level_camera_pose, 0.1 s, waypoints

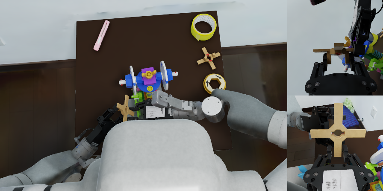R -33 1106 266, -95 32 3, 6 7 100, 24. L -75 1085 268, 66 -30 69, 48 87 -9, 43. Camera 1291, 0 96 28, 100 0 0
R492776316405532503506507600024 L481771317566470569548587491043

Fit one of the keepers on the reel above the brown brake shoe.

R497775316405532504506506600024 L481771317567470568547588492030
